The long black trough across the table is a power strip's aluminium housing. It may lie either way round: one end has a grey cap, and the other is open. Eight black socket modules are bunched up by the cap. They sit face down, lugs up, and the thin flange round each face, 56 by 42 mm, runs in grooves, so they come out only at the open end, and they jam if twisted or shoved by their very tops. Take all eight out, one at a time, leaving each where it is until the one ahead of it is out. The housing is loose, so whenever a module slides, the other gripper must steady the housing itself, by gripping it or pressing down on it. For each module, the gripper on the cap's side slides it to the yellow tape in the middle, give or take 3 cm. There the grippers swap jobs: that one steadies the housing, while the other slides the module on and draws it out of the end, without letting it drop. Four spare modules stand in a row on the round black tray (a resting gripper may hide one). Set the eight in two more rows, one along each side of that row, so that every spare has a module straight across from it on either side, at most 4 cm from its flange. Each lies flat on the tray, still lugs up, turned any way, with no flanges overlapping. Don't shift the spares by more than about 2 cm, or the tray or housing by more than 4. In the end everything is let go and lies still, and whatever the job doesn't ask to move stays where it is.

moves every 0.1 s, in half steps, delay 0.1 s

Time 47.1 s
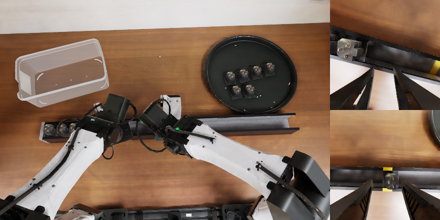C568 R501677308495589546600502506061 L456682301492597524595500531038

R512514510508504494500 L497524479489502504500
R512504510508504494500 L493530474486502504500
R512498510508504494500 L495532472486502504500
R511496512508504494500 L493532471486502504500
R511496512508504494500 L493532471485502506500
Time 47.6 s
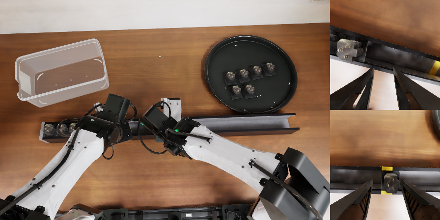C568 R501680308496589546600501505061 L456682301492597524595500531038

R511496512508504494500 L493532471485502506500
R510494510509504495500 L493532471485502506500
R510494510508504496500 L493532471485502506500
R508494509507504495500 L493532471485502506500
R506494508505502497500 L493532471485502506500
R506494508505502497500 L493532471485502506500
R506494508505502497500 L493532471486502504500
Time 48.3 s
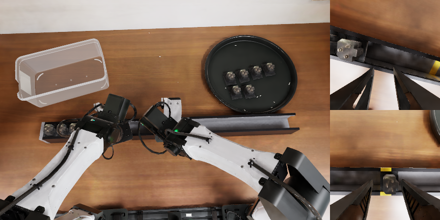C568 R502680309497588547600500505061 L456682301492597525595500531038

R506494508505502497500 L493532471486502504500
R506494508505502497500 L493532471485502506500
R506494508505502497500 L493532471485502506500
R506494508505502497500 L493532471485502506500
R505494507 L493532471485502506500
R502496504 L493532471485502506500
R500496503 L493532471485502506500
L493532471483502504500
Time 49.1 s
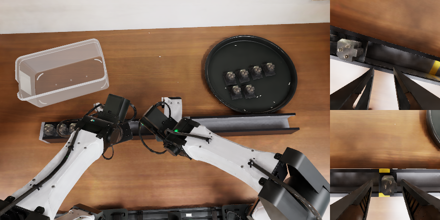C568 R503680309499587548600499504061 L456682301492597525595500531038

L493532471483502504500
R500500500501500498465 L493532471485502506500
R500502500500500497465 L493532471485502506500
R500488503501498498483 L493532471485502506500
R501472506 L493532471485502506500
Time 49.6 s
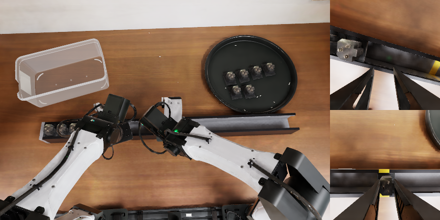C568 R503680310500587549600498504029 L456682301492597525595500531038

R518474507501496498500 L493532471485502506500
R531474510503496500500 L493532471485502506500
R558476509503494500500 L493532471485502506500
R586478509502494501500 L493532471483502504500
R597480508503492503500 L493532471483502504500
